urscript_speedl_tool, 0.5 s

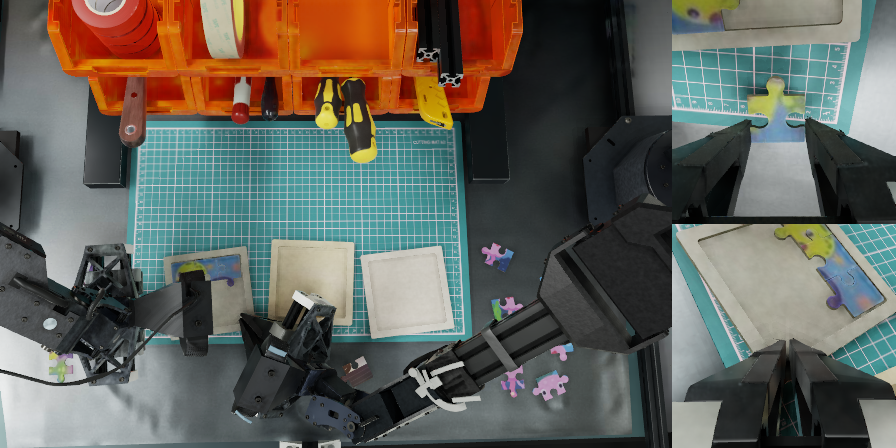R -86 772 20, -68 53 51, 44 -26 86, 0. L -232 755 33, -4 100 8, 7 9 -99, 28. Camera 790, 3 98 19, 100 -3 0

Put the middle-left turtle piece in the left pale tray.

speedl(in_tool([0.000, 0.000, 0.000, 0.00, 0.00, 0.00]), a=5) # right
rq_move(255) # right
speedl(in_tool([0.050, -0.006, 0.011, 0.02, 0.00, -0.08]), a=5) # left
rq_move(147) # left
